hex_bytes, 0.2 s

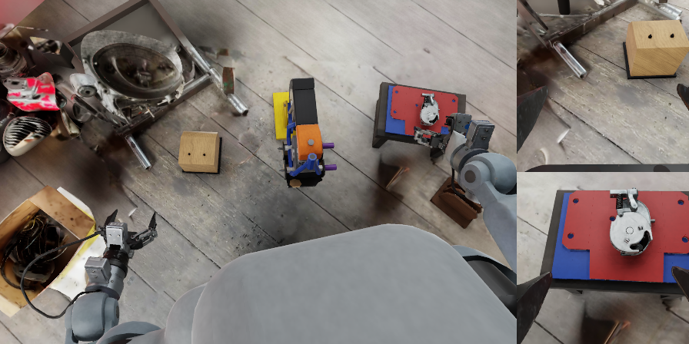R 490 955 365, 3 77 64, 100 2 -7, 98. L -327 961 132, 5 56 82, 100 0 -6, 101. Camera 1203, 0 97 24, 100 0 0

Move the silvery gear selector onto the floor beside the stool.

83B85E81C7C17DE82C0BA800800800800800800000
